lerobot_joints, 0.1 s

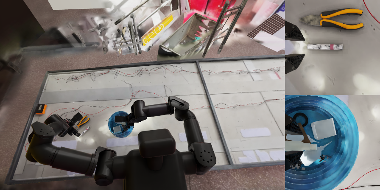R joints -81 -3 93 -97 -78 65 -12, 334 182 78, 14 36 -92, 99 -2 14, 35. L joints 23 120 -27 -100 69 20 -26, 278 576 55, 0 0 -100, -67 -75 0, 28. Camera -21 60 1229, 48 -3 -88, -5 -100 1
{"right_j1.pos": -80.7, "right_j2.pos": -3.2, "right_j3.pos": 93.3, "right_j4.pos": -96.9, "right_j5.pos": -77.9, "right_j6.pos": 65.2, "right_j7.pos": -11.9, "right_grip.pos": 34, "left_j1.pos": 23.2, "left_j2.pos": 119.6, "left_j3.pos": -26.9, "left_j4.pos": -99.8, "left_j5.pos": 68.6, "left_j6.pos": 20.4, "left_j7.pos": -25.7, "left_grip.pos": 27}

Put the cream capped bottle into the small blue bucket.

{"right_j1.pos": -84.6, "right_j2.pos": -4.8, "right_j3.pos": 87.5, "right_j4.pos": -100.7, "right_j5.pos": -85.0, "right_j6.pos": 70.4, "right_j7.pos": -15.4, "right_grip.pos": 34, "left_j1.pos": 23.2, "left_j2.pos": 119.6, "left_j3.pos": -26.9, "left_j4.pos": -99.8, "left_j5.pos": 68.6, "left_j6.pos": 20.4, "left_j7.pos": -25.7, "left_grip.pos": 27}
